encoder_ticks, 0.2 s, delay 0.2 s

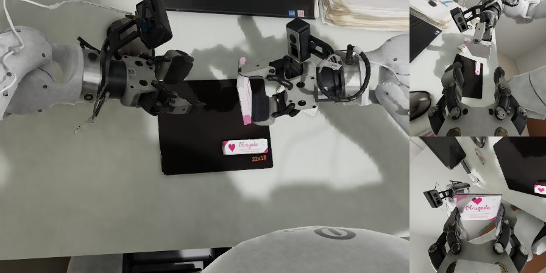R joints -55 -42 42 -101 55 37 42, 345 -30 167, 0 91 -42, -54 -35 -76, 84. L joints 11 -37 23 -93 12 -44 12, 346 63 184, -1 -97 -24, -87 -11 48, 67. Camera 152 198 873, 16 -21 -96, -4 -98 21
1422,1571,2526,901,2676,2468,2528,84,2168,1629,2311,987,2188,1545,2183,67

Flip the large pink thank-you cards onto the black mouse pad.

1624,1532,2348,865,2408,2654,2527,43,2113,1680,2266,942,2474,1607,2086,66
